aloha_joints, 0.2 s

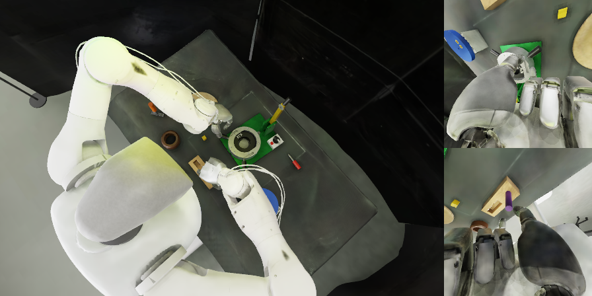R joints 99 -46 -25 119 -129 2 30, 252 -22 133, -1 5 -100, -2 -100 -5, 32, tips -50 -75 199, -47 -115 198, -27 -77 97, -7 -79 92, 11 -87 82. L joints 127 -26 -55 109 -26 -13 -38, 418 92 131, -22 -17 -96, 89 37 -26, 26, tips -47 76 195, -48 112 195, -27 78 99, -5 79 94, 13 85 84. Camera 222 -158 1119, 14 19 -97, 75 -66 -2
[2.217, -0.448, -0.961, 1.905, -0.459, -0.225, -0.668, 0.27, -0.047, 0.076, 0.195, -0.048, 0.112, 0.195, -0.027, 0.078, 0.099, -0.005, 0.079, 0.094, 0.013, 0.085, 0.084, 1.726, -0.800, -0.440, 2.076, -2.254, 0.038, 0.521, 0.34, -0.050, -0.075, 0.199, -0.047, -0.115, 0.198, -0.027, -0.077, 0.097, -0.007, -0.079, 0.092, 0.011, -0.087, 0.082]

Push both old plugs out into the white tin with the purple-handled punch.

[2.217, -0.448, -0.961, 1.905, -0.459, -0.225, -0.668, 0.27, -0.047, 0.076, 0.195, -0.048, 0.112, 0.195, -0.027, 0.078, 0.099, -0.005, 0.079, 0.094, 0.013, 0.085, 0.084, 1.688, -0.780, -0.463, 2.043, -2.290, 0.008, 0.500, 0.36, -0.050, -0.075, 0.199, -0.047, -0.114, 0.198, -0.027, -0.077, 0.097, -0.007, -0.079, 0.092, 0.011, -0.087, 0.082]
